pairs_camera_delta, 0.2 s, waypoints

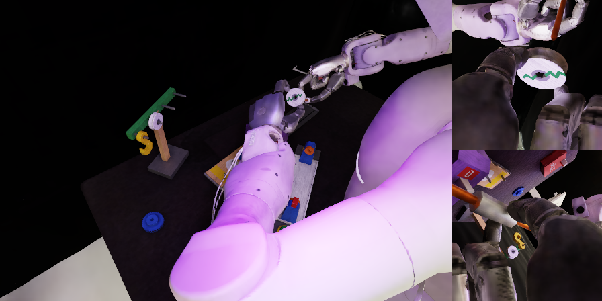R 263 -161 820, -37 90 23, 80 44 -41, 14, tips -52 -84 193, -47 -103 193, -28 -77 100, -9 -79 93, 10 -87 83. L 175 -130 679, 61 -26 74, -57 -80 19, 43, tips -53 71 198, -54 127 200, -23 75 103, -3 77 97, 16 85 87. Camera 703, -1 -66 -75

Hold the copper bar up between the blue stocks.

R: position x=+0 y=+0 z=+0 rotation rx=+0.0 ry=+0.0 rz=+0.1 grip=-14 thumb thumb_x=+0 thumb_y=+0 thumb_z=+0 | L: position x=+1 y=+4 z=+0 rotation rx=+0.5 ry=-1.2 rz=+1.7 grip=-43 thumb thumb_x=+0 thumb_y=+0 thumb_z=+0 index index_x=+0 index_y=+0 index_z=+0
